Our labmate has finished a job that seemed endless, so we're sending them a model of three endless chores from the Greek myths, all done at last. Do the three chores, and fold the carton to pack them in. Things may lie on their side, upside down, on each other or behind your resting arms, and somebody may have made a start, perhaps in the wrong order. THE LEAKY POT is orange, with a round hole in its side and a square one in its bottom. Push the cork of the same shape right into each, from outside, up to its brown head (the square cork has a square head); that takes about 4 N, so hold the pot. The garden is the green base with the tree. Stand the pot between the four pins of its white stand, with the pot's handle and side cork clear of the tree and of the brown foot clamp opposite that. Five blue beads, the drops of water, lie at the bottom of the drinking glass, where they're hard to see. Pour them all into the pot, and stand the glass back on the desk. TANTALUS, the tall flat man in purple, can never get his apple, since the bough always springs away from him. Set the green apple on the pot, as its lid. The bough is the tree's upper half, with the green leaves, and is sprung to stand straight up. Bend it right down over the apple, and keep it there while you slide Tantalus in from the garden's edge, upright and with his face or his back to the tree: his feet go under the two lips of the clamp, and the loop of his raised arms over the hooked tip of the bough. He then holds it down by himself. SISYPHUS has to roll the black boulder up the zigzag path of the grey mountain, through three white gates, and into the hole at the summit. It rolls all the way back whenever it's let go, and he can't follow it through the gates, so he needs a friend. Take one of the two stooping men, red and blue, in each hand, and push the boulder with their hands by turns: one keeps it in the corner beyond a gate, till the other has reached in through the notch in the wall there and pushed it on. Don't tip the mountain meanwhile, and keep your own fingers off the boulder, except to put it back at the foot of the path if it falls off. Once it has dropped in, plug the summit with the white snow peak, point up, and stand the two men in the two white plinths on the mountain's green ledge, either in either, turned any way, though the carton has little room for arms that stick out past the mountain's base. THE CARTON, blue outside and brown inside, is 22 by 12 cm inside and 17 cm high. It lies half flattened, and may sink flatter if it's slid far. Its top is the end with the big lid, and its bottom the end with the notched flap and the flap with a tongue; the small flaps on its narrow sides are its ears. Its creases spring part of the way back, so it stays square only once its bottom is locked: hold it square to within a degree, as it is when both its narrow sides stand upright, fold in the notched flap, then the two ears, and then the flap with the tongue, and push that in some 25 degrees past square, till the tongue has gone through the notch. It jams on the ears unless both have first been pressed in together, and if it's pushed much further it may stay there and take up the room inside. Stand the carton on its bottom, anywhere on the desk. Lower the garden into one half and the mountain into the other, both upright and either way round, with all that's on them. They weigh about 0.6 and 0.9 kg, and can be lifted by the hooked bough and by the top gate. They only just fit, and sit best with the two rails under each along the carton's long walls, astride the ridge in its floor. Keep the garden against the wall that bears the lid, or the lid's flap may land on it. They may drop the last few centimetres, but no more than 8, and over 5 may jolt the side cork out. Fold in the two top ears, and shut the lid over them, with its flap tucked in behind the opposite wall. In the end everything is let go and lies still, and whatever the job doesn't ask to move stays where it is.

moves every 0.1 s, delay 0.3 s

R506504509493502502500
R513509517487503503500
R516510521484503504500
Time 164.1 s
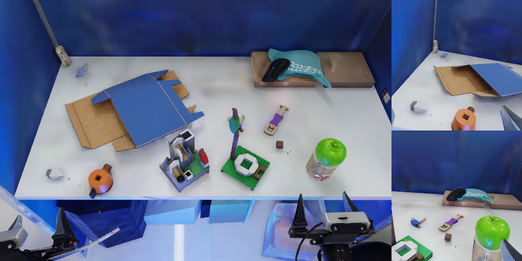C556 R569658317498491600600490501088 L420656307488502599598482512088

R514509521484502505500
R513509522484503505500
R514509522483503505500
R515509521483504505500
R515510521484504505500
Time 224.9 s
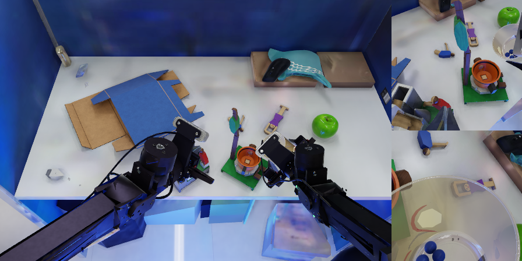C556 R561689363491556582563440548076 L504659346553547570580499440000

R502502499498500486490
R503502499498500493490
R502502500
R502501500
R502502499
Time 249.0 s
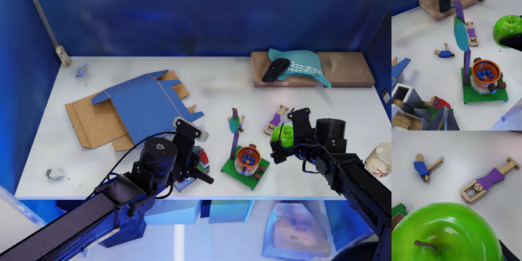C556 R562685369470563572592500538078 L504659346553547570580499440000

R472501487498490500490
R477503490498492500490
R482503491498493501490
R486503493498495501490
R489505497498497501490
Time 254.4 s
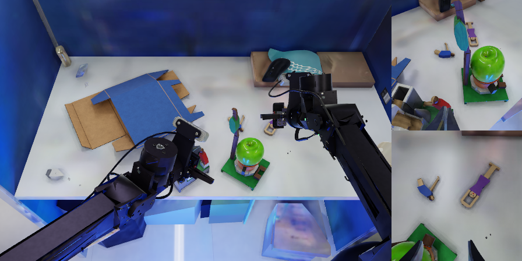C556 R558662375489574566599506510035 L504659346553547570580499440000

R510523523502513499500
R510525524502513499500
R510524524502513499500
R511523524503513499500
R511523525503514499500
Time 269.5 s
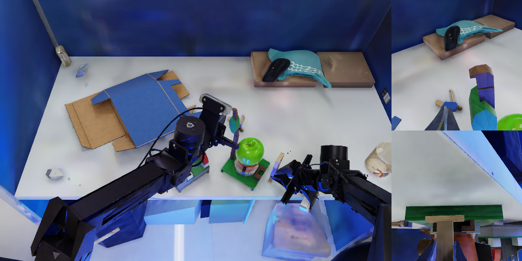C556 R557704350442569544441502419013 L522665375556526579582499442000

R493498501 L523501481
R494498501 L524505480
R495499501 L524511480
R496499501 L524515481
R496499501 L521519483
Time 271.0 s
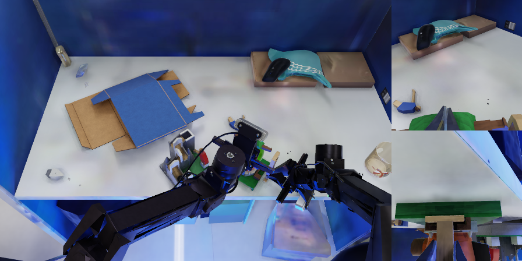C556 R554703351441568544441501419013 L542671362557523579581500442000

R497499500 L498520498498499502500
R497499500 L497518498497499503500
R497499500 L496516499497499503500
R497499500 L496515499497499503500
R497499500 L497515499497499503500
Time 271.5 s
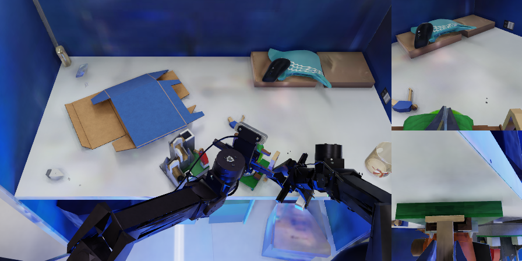C556 R553703351441568544441501419013 L543674362557522579581499441000

R497499500 L497515499497499504500
R497499499 L497515499497499504500
R497499499 L497515499497499504500
R497499499 L497515499497499503500
R498499499 L497515499497499503500
R498499499 L497514499497499503500
R497499499 L497514499497499504500
R497499499 L497514499497499504500
R497499499 L497514499497499504500
R497499499 L497514499497499503500
R497499499 L497514499497499503500
R498499499 L497514499497499503500
R498499499 L497514499497499503500
R497499499 L497513499497499503500
R497499499 L497513499497499503500
R498499499 L497514499497499503500
R498499499 L497514499497499503500
R498499499 L497514499497499503500
R498499499 L497514499497499503500
R498499499 L497514499497499503500
R498500499 L497513499497499503500
L497513499497499503500
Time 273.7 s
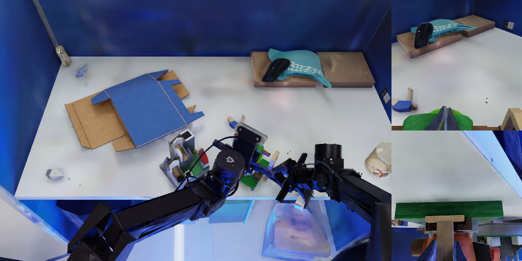C556 R553703352441568544442501419013 L543674362557522579581499441000

L498513499497500503500
L498513498497500504500
R498500501500500499490 L498513498497500504500
R496500503 L498512498497500503500
R496500505 L498512499498500503500
R496500507 L498512498498500503500
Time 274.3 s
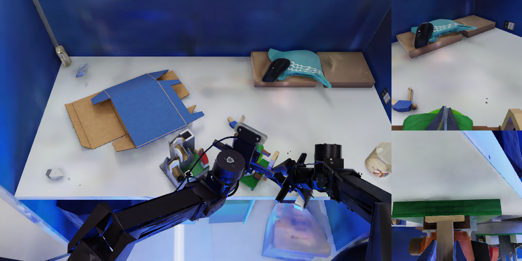C556 R553703351440567543442501418013 L543674362557522579581498442000

R496501507 L498513498497500504500
R495500506 L498513498497500504500
R498500504 L498512498497500504500
R497500505 L498511498498500503500
R496500505 L498512498498500503500
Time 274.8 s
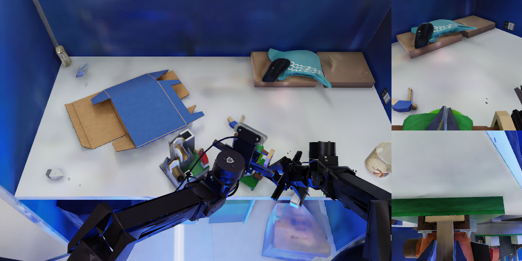C556 R550703353440568543443501418013 L543674362557522579581498442000

R498500504 L498512498497500504500
R500500503 L498513498497500504500
R500500502 L498512498497500504500
R501500502 L498511498498500503500
R500500502 L498512498497500503500
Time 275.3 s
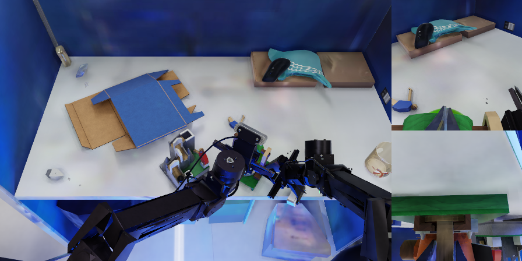C556 R548704354440568543442501418013 L543674362557522579581498442000

R500499502 L498512498497500503500
R501500502 L498513498497500504500
R501499502 L498512498497500504500
R500499502 L498512498497500503500
R500500502 L498512498498500503500
R500500502 L498512498497500503500
R501499502 L498513498497500504500
R500499502 L498513498497500504500
L498512499497500503500
R501500502 L498511499497500503500
R501500502 L499511498497500503500
R501500502 L499512498497500503500
R500499502 L499512498498500503500
R500499502 L498512498497500503500
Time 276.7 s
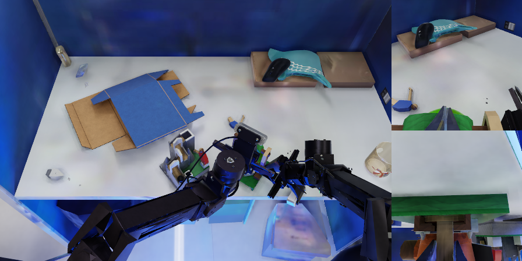C556 R548704354440568543442501418013 L543674362557522579581498442000

R501500502 L498513498497500504500
L498512498497500504500
R501499502 L498512498497500503500
R501500502 L498512499498500503500
L498512498498500503500
R500499502 L499513498497501504500
R500499502 L498513498497500504500
R500499502 L499512498497501504500
L499506498498501503500
L499500498498501503500
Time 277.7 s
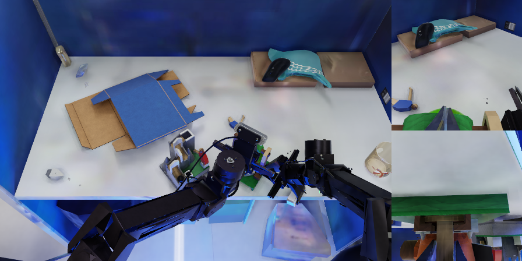C556 R548704354440568543442500418013 L543674362557522579582498442000

L499495498498501503500
L498491498498501503500
L494481491
L489472485
R501500501501500499523 L481466483501500499524
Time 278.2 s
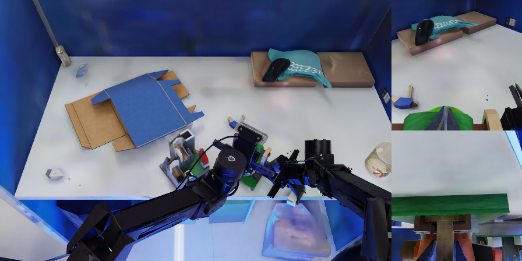C556 R548704354440568543442500418013 L543674362556525579582499442000

R501500501501500500523 L477460482501500497524
R501500500500500500518 L485464489503500496517
R501502497 L481472494502501496500
R500502496 L471482496499501499500
R501503496 L466478497499502499500
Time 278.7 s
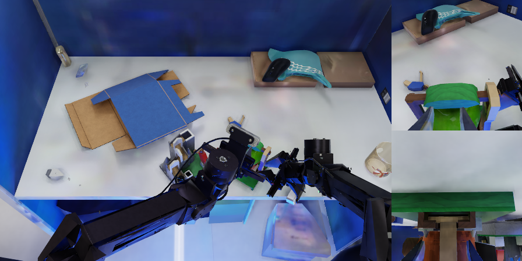C556 R548703356441568544442503418033 L534669355554533577582501442022

R508499491 L465476498500502498500
R514494486 L467479496499503499500
R517492482 L468481495499503500500
R515491484500496499509 L468480495499502500500
R514490486502493497509 L467481496499503500500
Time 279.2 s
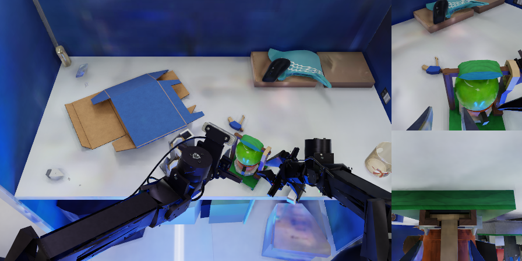C556 R549702355441568545442503418035 L519667352553540575582500443023

R513488489504492495505 L467482496500503500500
R512486492507489493500 L482483498502503498500
R511485494509486492500 L497484499503502497500
R510485496510485492500 L505484499504503496500
R510485496511485491500 L505483500504502496500
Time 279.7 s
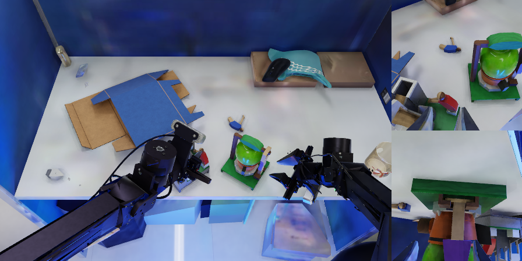C556 R557696352442568545448512415043 L501666350551548572582500442023

R510484496511485491500 L505482500505502496500
R511484496511485491500 L505482501505502496500
R510484496511485491500 L505481501505502496500
R510484496511485491500 L505481501505502496500
R510484496511484491500 L505481501505502496500
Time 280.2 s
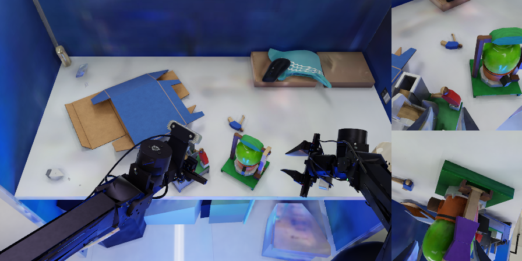C556 R562688353442568546471535411043 L500666349551549571581499442023

R510484496511484491500 L505481501505502496500
R509486496510485491500 L505481501505502496500
R508487496510485491500 L504483502504501496500
R506489496510485492500 L503488501503500497500
R503491496511485492500 L501495501
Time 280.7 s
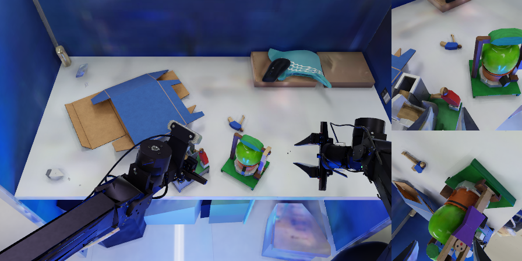C556 R568680355443567547498556417043 L500665349552548571581499441023

R499493496511485492500 L501497500
R497494496511485491500 L500497501
R495495496511484491500 L500498501
R493495497511484491500 L500498501
R491496497511485491500 L499498501
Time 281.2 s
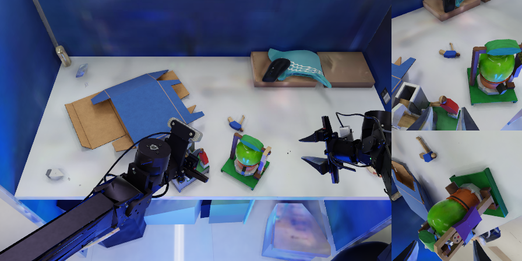C556 R570675356442567547524569432043 L501662349553545572580499441023

R490497497512485491500 L499498501
R491498497512485491500 L500498501
R491499497512486490500 L500498501
R491499497512486490500 L499498501
R491499498512485490500 L500498501
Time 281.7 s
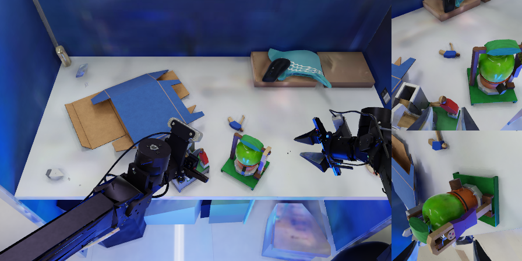C556 R567673356441566547548575455043 L501662349553545572580499441023

R491500498512485490500 L499498501
R491500498512486490500 L499498501
R491499498512486490500 L500498501
R491499498512485490500 L500498501
R491500497512485490500 L500498501
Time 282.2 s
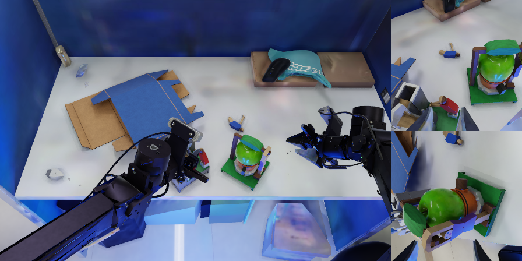C556 R563672356440565547567573483043 L501662349553545572580499441023

R491500498512485490500 L500498501
R491499498512486490500 L500498501
R491500498512486490500 L500498500
R491500498513486490500
R491500498512485490500
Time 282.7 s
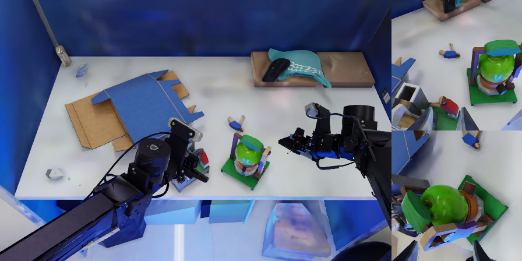C556 R558672357440565547577562514043 L502662349553545572580499441023

R491499498512485490500
R491499498512486490500
R492500498512486490500
R492499498512485490500
R491500498512485490500
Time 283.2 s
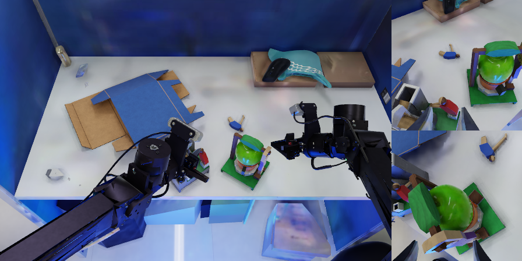C556 R553671357439564546579544543043 L502662349554544572580499440023

R491500498512486490500
R492500499512487491500
R493500498510488492500
R495500497508490494500
R495500497508490493500
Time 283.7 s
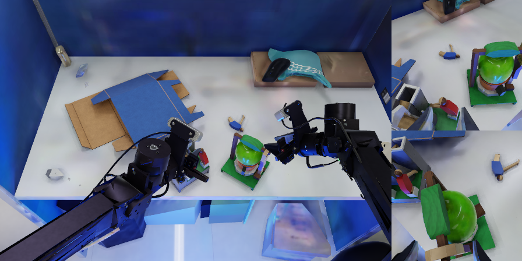C556 R549671358438564546571521567043 L502662349554544572580499441023

R494500498508489493500
R494500498507491494500
R498500498504495497500
R500501497
R501502497
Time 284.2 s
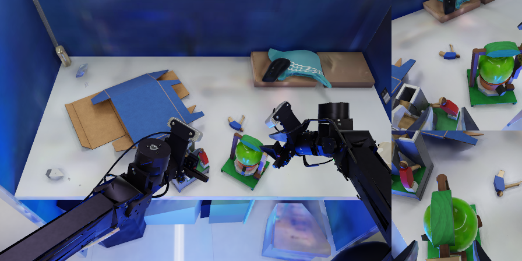C556 R545670358437563545560503580043 L502662349554544572580499441023

R501502497
R501502496
R501502496
R501502496
R500502496
R501502496
R500501497
R500501497
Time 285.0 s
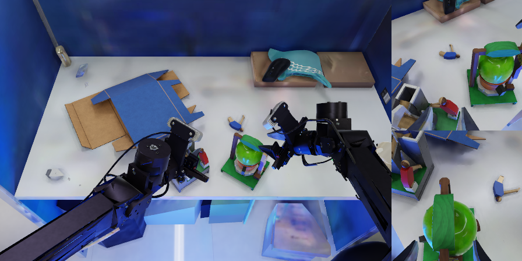C556 R545670358437563545558499582043 L502662349554544572580499441023

R500501497
R501501497
R501501497
R500501497
R499500497
R500500497
R500501497
R500501497
R500501497
R501500498
R501500498
R500501497
R500501497
R500500498
R494506501
R489510503498499500500
R490511503
R493510503
R494508504
R495510504
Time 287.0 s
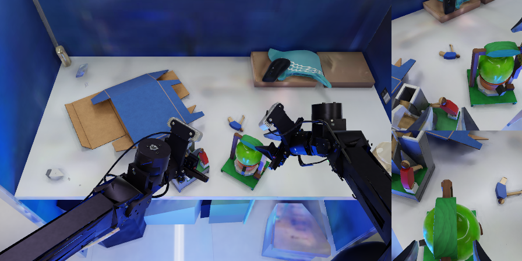C556 R542672359437564544557499582043 L502662349554544572580499441023

R496508502
R497507501
R497506501
R496508502
R496508502
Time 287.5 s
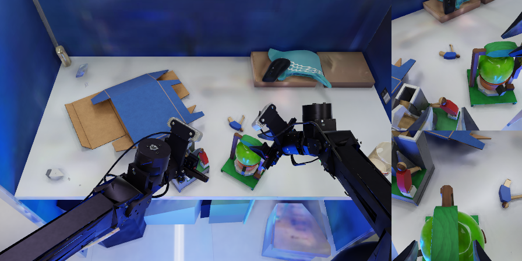C556 R539675361437564544557499582043 L502662349554544572580499441023

R498506501
R499504499498500501460
R500503499498500501460
R500502498498500501472
R500502498498500501479
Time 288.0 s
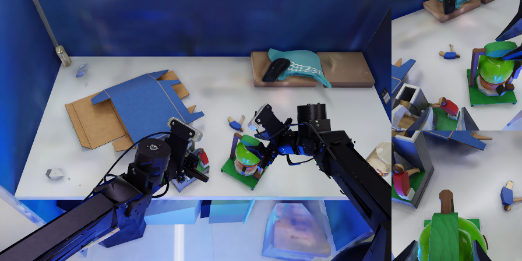C556 R538677362437564544557499582036 L502662349554544572580499441023

R500502498498500501479
R500502498498500501479
R500502498
R500502498
R500502498
R499502498
R499502498
R499502498
R499502498
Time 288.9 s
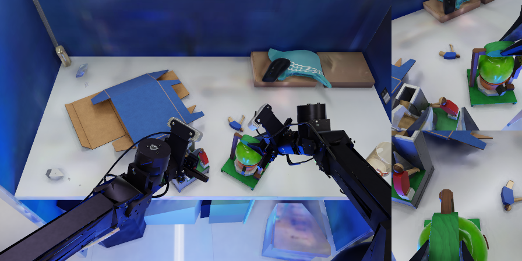C556 R538677362437564544557499582022 L502662349554544572580499441023

R499502498
R499502498
R499502498
R499502498
R500501499
R500502499
R500502499
hold
R500501499
R500501499
R500502499
hold
R500501499
hold
hold
R500501499
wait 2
R497488502503499502490
R494475506507497504490
R494465505507497504490
R495455504508497504490
R508453511510503504490
R521454519512508504490
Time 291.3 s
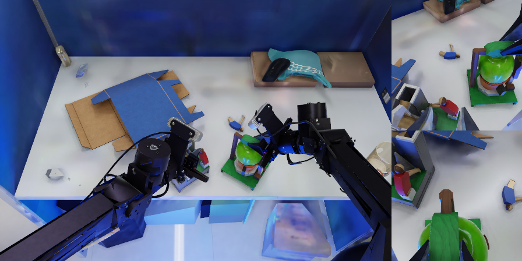C556 R538677362437564543557501582022 L502662349554544572580499441023

R519462518512507503490
R523468520512509501490
R527470522512512501490
R522468521513510502490
R528468524515511500490
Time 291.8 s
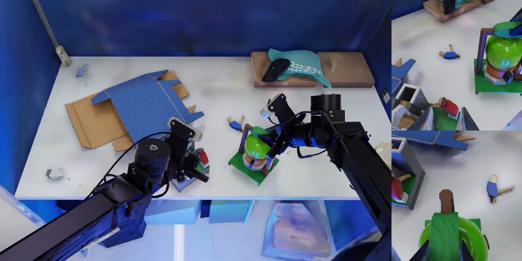C556 R545670364441565548566505575022 L502662349554544572580499441023

R531468525514512500490
R526469522513511500490
R529469524513512499490
R531468526514513499490
R527468525514511499490
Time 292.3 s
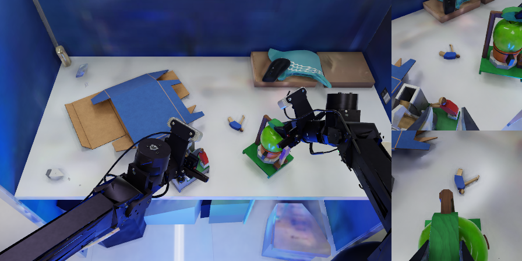C556 R557670370452565559580505560022 L502662349554544572580499441023

R531467527514512497490
R533465528514513498490
R530465526514511498490
R533465526514512497490
R535464527514513497490
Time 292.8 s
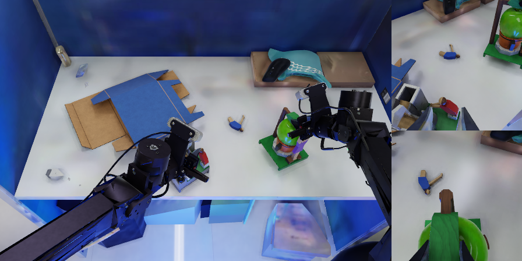C556 R570670376466565568591505541022 L502662349554544572580499441023

R530464525514512496490
R533463526514513495490
R536463528514514496490
R533463525514512496490
R536462525514514495490
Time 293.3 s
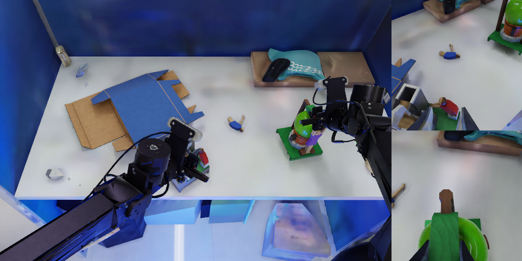C556 R584669383481565573598504521022 L502662349554544572580499441023

R538461527514515495490
R534461525514512495490
R537463523513513494490
R539464525513515494490
R532464522513512494490
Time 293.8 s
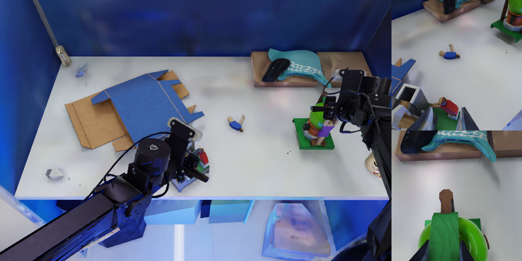C556 R597669390498565576600504500022 L502662349554544572580499441023

R522473516513508494490
R513480514513504494490
R508483514512501495490
R507481512511501495490
R507476511511500494490
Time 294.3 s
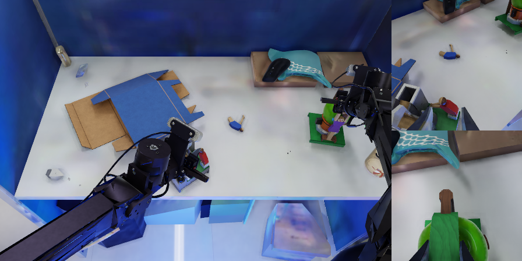C556 R608672394511565575599502483022 L502662349554544572580499441023

R506477510510500495490
R506481508508500495490
R505485506507501496490
R505488505506501496490
R505490505505501496490
